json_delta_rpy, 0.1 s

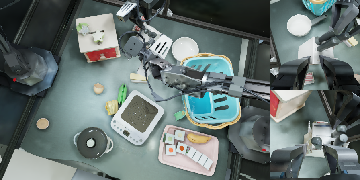R 193 26 120, 65 41 -64, 76 -34 55, 29. L 270 54 137, -23 -55 -81, -90 43 -4, 20. Camera -119 -10 719, 22 6 -97, 27 -96 1

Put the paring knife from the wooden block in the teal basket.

{"right": {"position": {"x": 2.1, "y": 0.6, "z": -1.5}, "grip": 0.44}}
